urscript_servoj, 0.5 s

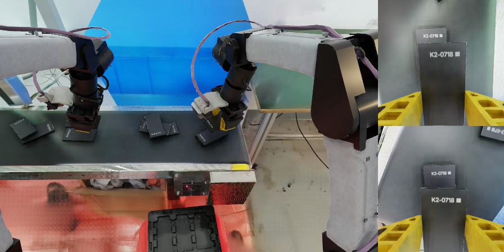R joints 22 125 100 -65 -14 -97, 375 -120 63, -9 22 -97, 88 47 2, 44. L joints -15 118 88 -61 -16 -102, 384 252 62, 7 27 -96, 100 -6 6, 44. Camera -53 -5 577, 62 -4 -78, -4 -100 3
servoj([0.3761, 2.1786, 1.7489, -1.1416, -0.2395, -1.6875]) # right
rq_move(137) # right
servoj([-0.2668, 2.0542, 1.5433, -1.0581, -0.2789, -1.7836]) # left
rq_move(137) # left

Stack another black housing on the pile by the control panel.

servoj([0.3885, 2.1994, 1.7375, -1.1257, -0.2061, -1.6981]) # right
rq_move(167) # right
servoj([-0.2573, 2.0831, 1.5211, -1.0652, -0.2676, -1.7736]) # left
rq_move(166) # left
